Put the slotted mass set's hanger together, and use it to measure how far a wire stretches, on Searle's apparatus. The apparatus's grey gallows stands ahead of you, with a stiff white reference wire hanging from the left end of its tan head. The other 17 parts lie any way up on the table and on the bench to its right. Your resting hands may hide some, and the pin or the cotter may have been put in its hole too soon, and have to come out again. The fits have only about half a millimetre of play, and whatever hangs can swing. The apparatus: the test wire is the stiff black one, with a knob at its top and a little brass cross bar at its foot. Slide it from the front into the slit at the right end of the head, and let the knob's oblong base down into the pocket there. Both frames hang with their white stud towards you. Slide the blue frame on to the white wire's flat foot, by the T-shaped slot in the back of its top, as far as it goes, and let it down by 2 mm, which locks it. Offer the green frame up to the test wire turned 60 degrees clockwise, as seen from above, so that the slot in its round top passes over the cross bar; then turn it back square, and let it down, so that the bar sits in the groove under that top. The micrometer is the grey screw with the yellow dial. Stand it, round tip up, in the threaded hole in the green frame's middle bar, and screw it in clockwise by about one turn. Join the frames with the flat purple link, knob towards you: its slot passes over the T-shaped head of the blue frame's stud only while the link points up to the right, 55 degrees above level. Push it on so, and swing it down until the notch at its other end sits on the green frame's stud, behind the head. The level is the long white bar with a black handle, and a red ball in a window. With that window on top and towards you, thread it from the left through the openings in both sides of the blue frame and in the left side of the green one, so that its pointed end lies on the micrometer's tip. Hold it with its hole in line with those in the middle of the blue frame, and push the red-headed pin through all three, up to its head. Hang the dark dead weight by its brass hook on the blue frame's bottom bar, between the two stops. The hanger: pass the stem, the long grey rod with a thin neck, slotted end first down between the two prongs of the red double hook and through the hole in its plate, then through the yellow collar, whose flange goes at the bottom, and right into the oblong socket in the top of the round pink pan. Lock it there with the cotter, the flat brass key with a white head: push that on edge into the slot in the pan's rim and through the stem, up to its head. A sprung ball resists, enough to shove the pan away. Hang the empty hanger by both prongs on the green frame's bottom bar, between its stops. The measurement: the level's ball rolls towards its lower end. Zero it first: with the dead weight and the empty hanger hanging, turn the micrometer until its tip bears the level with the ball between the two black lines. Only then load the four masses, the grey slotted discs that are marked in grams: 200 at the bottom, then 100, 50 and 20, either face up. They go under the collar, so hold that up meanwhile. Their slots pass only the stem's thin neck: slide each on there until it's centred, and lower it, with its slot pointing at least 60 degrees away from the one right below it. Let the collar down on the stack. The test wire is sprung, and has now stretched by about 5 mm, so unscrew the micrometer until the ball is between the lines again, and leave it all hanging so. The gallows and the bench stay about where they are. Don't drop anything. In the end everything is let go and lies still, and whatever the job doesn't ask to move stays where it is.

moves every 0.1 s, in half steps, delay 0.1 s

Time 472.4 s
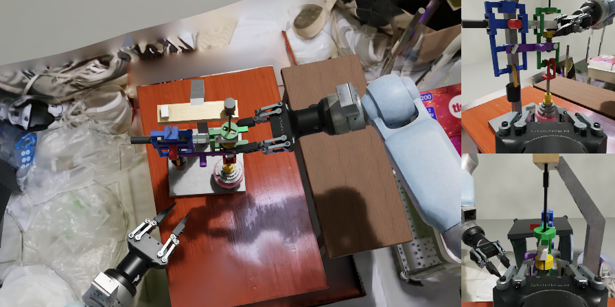C572 R500773343405526485484501599037e605738272 L480798317556527579581503441032e379716228

hold
hold
hold
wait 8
R500500500500510500500
R500500500500518500500
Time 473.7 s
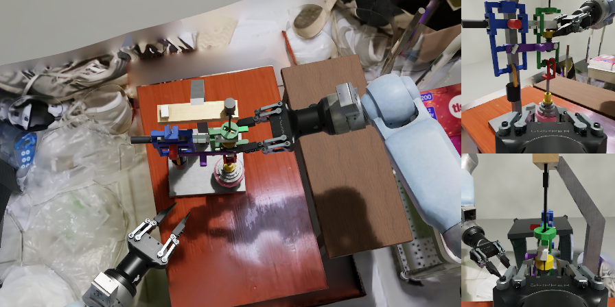C572 R500773344405527486486501599037e605738270 L480798317556527579581503441032e379716228

R500502494500526502500
R498498494500534502500
R499498490500536502500
R497494490500534502500
R495494490500534502500
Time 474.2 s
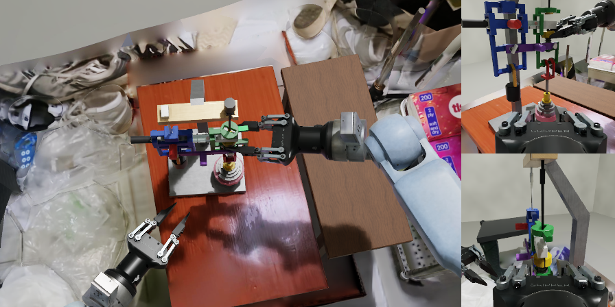C572 R500774345405527514515501599038e613740254 L480798317556527579581503441032e379716228

R497494492500536502500
R497494492500536502500
R497494492500534502500
R495494492498534502500
R495494492498536502500
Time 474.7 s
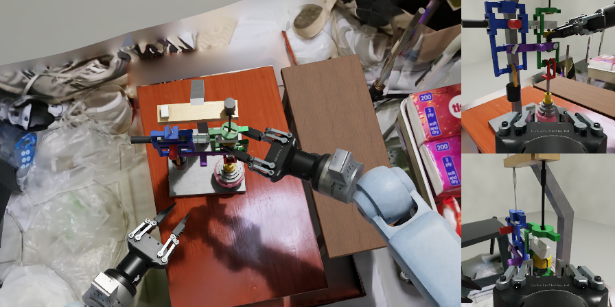C572 R501774346415526545547501588038e614742236 L480798317556527579581503441032e379716228

R495492492500536502500
R495494492500536502500
R498496496500536502500
R496496494498534502500
R493498492498530502500
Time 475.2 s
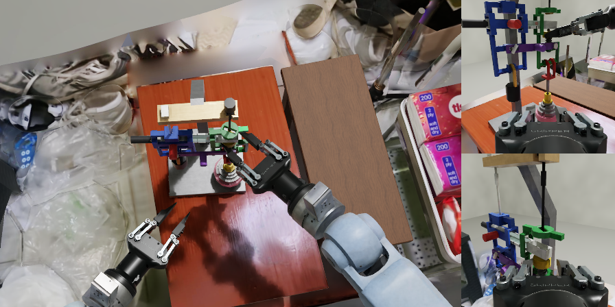C572 R502773346435526571574501567038e606747220 L480798317556527579581503441032e379716228

R494496494500526502500
R496500494498514502500
R496500494
R502500500500500500463
R502502502500500500463
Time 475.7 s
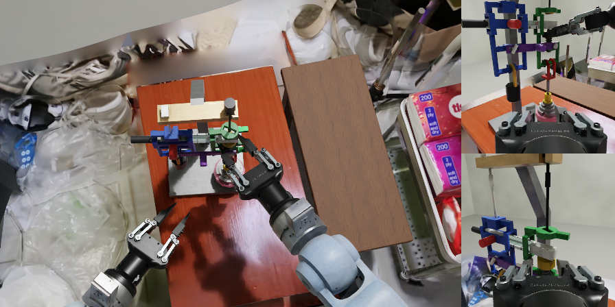C572 R501773345446526580583502556033e599751214 L480798317556527579581503441032e379716228

R502502500500500500473
R502502500500500500473
R502502500500500500473
R500502500500490500490
R500502500500480500490
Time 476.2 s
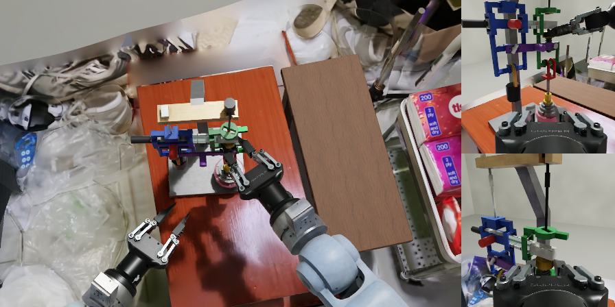C572 R501773345444526579582502557028e600750215 L480798317556527579581503441032e379716228

R504502504500470500490
R504500502500464500490
R506500504502464498490
R504502504502464498490
R502502504500462500490
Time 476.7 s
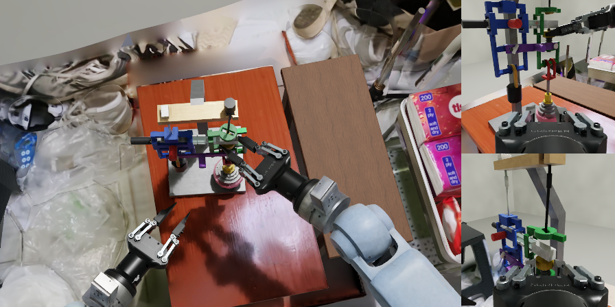C572 R500772344424526559561502579028e611745226 L480798317556527579581503441032e379716228

R504502506500462500490
R504504506500464498490
R504504506500464498490
R502504504500462500490
R502504504500462500490
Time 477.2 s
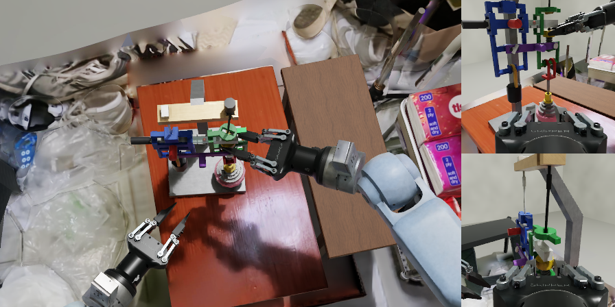C572 R500772343408526529530501595028e615741244 L480798317556527579581503441032e379716228

R502504506500462500490
R502502506500464500490
R503504508500464500490
R502502506500462500490
R502504506500464498490
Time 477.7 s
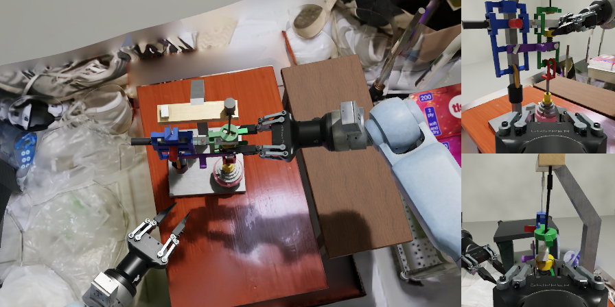C572 R500772342404526495495501600028e609739264 L480798317556527579581503441032e379716228

R502504506500466498490
R500504506498480500490
R501504508e494486525
R502504502500500500514e507490508
R502502500500500498511
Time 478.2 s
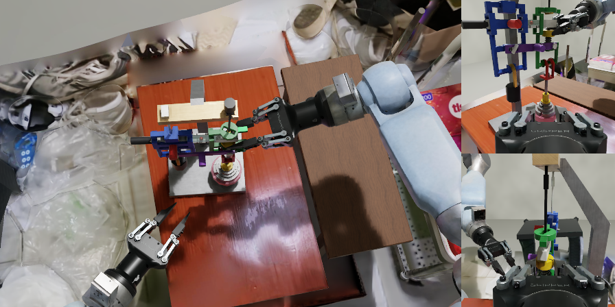C572 R500772343406526476476501597028e602736277 L480798317556527579581503441032e379716228

R500500498500500500509
hold
hold
hold
hold
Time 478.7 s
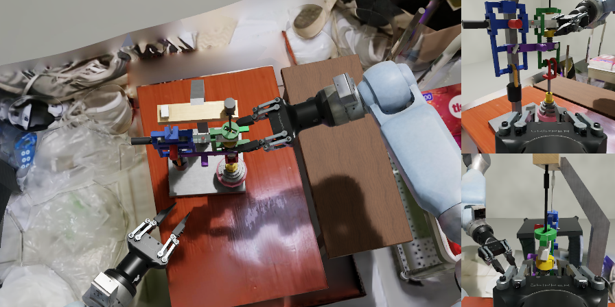C572 R500772343407526476476501597038e602736278 L480798317556527579581503441032e379716228

hold
hold
hold
hold
hold
hold
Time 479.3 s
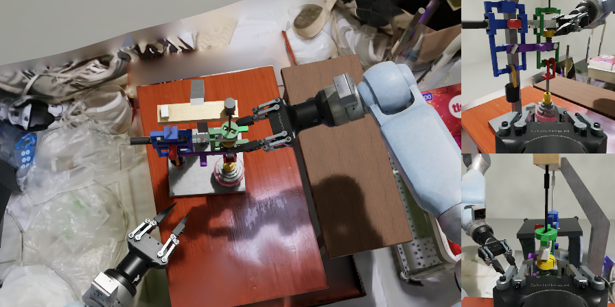C572 R500772343406526476476501597038e603736277 L480798317556527579581503441032e379716228

hold
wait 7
R498500502500510500500
R498500502500520500500
R502502496500528500500
R500498494500534500500e555498428
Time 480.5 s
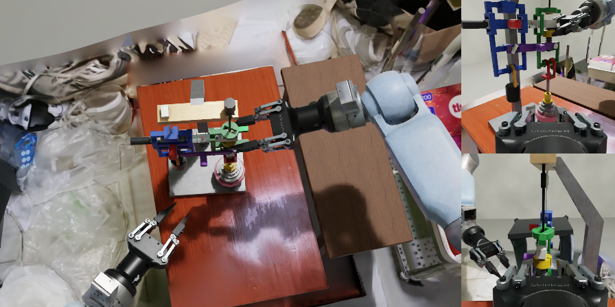C572 R500772344404526487487501599038e606736272 L480798317556527579581503441032e379716228

R497498490498536500500e553496424
R495498488500534500500
R495498488500534500500
R497496490500536500500
R495494488500518502500
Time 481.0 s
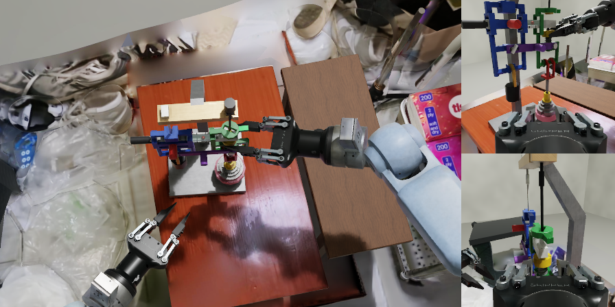C572 R501773346406527520521501598038e617736254 L480798317556527579581503441032e379716228

R493496486
R500496502500500500462
R500498502500500500462
R500498500500500500473
R500500500500500500473
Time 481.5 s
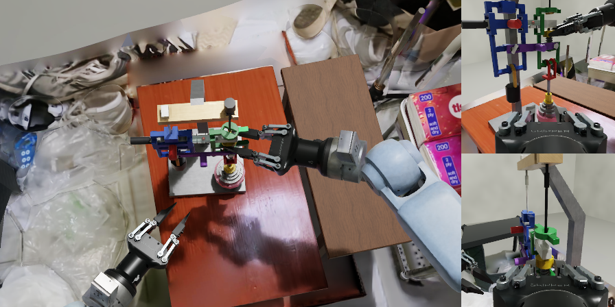C572 R500772344407526525526501597028e618736250 L480798317556527579581503441032e379716228

R500500500500500500473
R500500500500490500490
R500500500500480500490
R500500504500472500490
R500500504500466500490
R500500506500462500490
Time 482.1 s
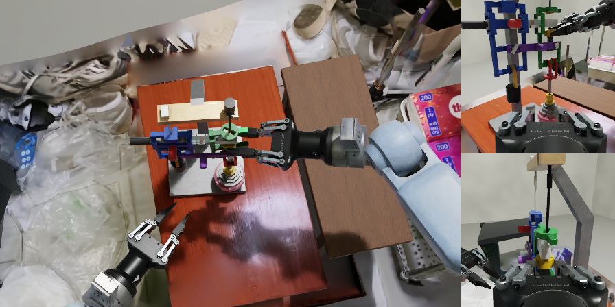C572 R500772343404526509509501600028e615736258 L480798317556527579581503441032e379716228

R501502508500462500490
R503504508500464498490
R503504508500464498490
R501502508500478498490
R501502508
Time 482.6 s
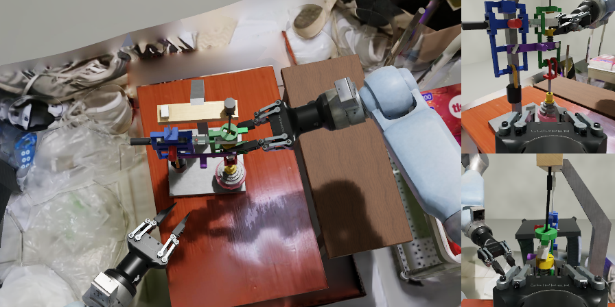C572 R500772342406526477476501597028e605735276 L480798317556527579581503441032e379716228

R502502502500500500514
R500502500500500500511
R500502500500500500509
hold
hold
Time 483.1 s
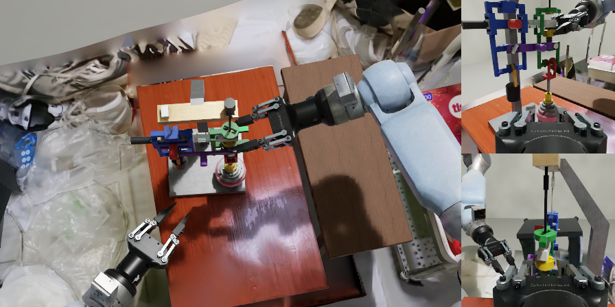C572 R500772343407526476475501597038e603734278 L480798317556527579581503441032e379716228

hold
hold
hold
hold
hold
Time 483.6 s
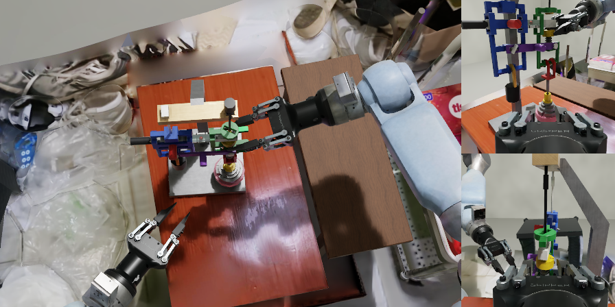C572 R500772343406526476475501597038e604734278 L480798317556527579581503441032e379716228

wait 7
R506498500500506500500
R514496501500514500500
R524492500500522500500
R526488500500526500500e562484445
R528486494500528500500e566480437
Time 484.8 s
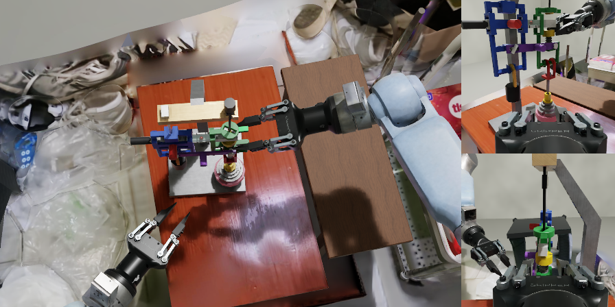C572 R503772344404526488488501599038e610734271 L480798317556527579581503441032e379716228

R527488488500528500500
R539480483500524502500
R553472486500518500500
R560470492502510500500
R550470494
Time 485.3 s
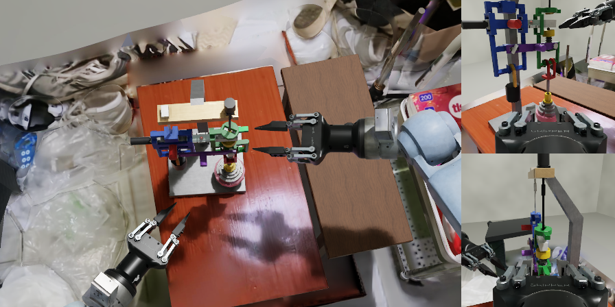C572 R515768343404526509509501600038e624728256 L480798317556527579581503441032e379716228

R542476497
R534478499
R528484500
R522486498
R520488499
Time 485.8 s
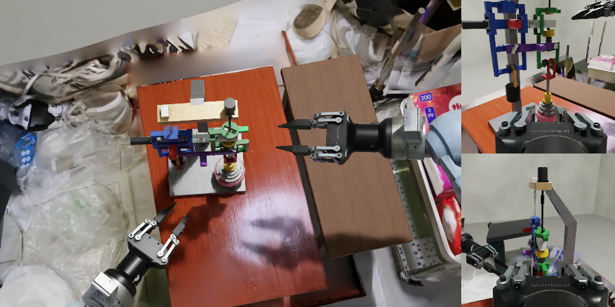C572 R524763342404526509510501599038e629722253 L480798317556527579581503441032e379716228

R516490501
R514490501
R514490501
R516490501
R514492501
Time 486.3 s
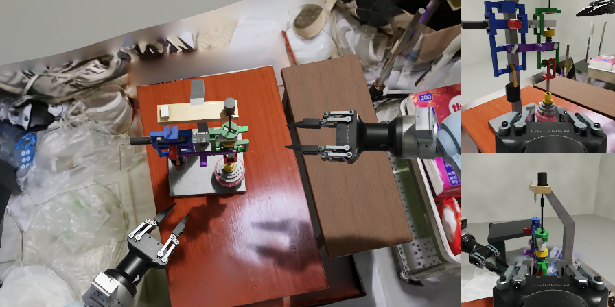C572 R527761342404526509510501600038e631720252 L480798317556527579581503441032e379716228

R508494501
R502496502
hold
hold
hold
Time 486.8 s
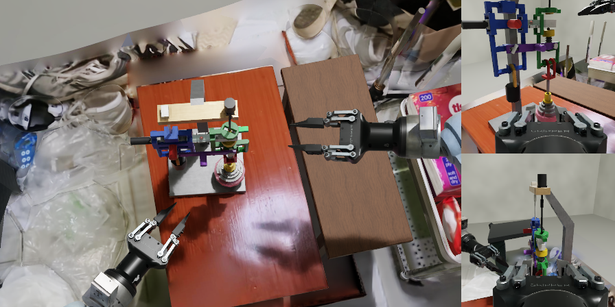C572 R529761342404526509510501599038e632720252 L480798317556527579581503441032e379716228

hold
hold
hold
hold
hold
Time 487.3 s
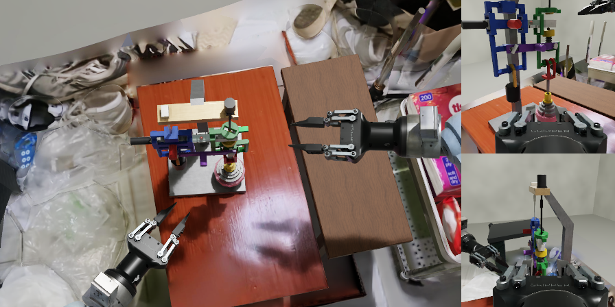C572 R529760342404526510510501599038e632719252 L480798317556527579581503441032e379716228

hold
hold
hold
hold
hold
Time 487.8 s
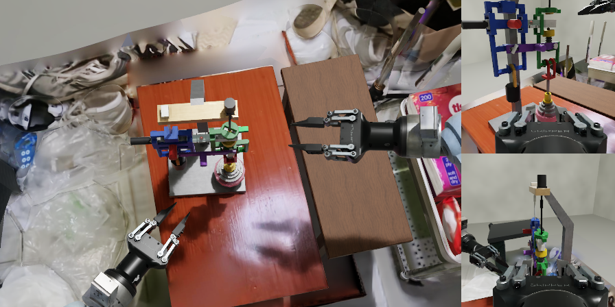C572 R529760342404526510510501599038e632719252 L480798317556527579581503441032e379716228

done
